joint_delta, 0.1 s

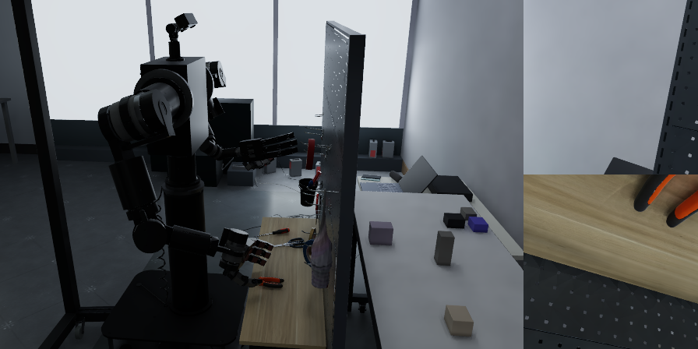R joints 109 -77 -115 -57 -84 -68 11, 364 -192 67, 3 24 -97, 61 76 21, 117, tips -37 85 167, 67 210 226, 64 237 202, 63 256 169. L joints 82 39 157 106 110 -52 127, 356 486 368, 79 1 -62, -62 -3 -79, 122, tips -34 -91 164, 69 -223 214, 65 -250 189, 61 -267 155. Camera 528 -1774 1075, -10 93 -34, 99 11 0

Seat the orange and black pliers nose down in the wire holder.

R514490495516494505502487t501501500i465488491m465487491r466488493 Lt500500500i500500500m500500500r500500500
